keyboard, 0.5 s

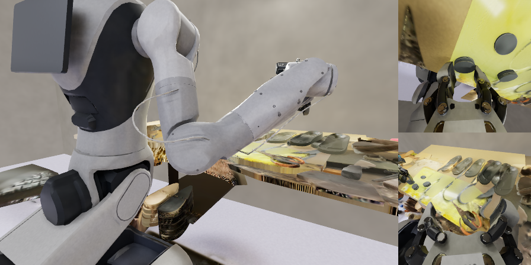R 292 42 718, 17 30 94, 98 5 -19, 126. L -78 208 1063, 4 100 0, 100 -4 1, 43. Camera 235, 0 17 99, 100 1 0

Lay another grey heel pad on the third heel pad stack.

L> d1 f2 x12
